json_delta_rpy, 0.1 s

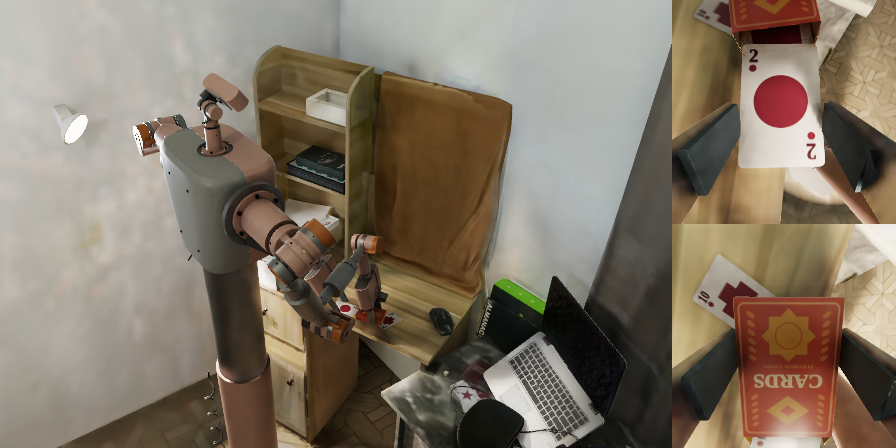R 426 -160 68, 14 -20 -97, -82 -58 0, 63. L 360 -53 68, 24 -49 -84, -89 -46 1, 54. Camera -549 -1267 1438, 49 67 -56, 81 -59 0

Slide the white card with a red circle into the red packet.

{"right": {"position": {"x": -0.9, "y": 1.0, "z": -1.1}, "rotation": {"roll": 0.3, "pitch": 0.1, "yaw": -0.2}, "grip": 0.72}, "left": {"position": {"x": 1.0, "y": -3.1, "z": -0.4}, "rotation": {"roll": 0.3, "pitch": 0.1, "yaw": 1.2}, "grip": 0.64}}
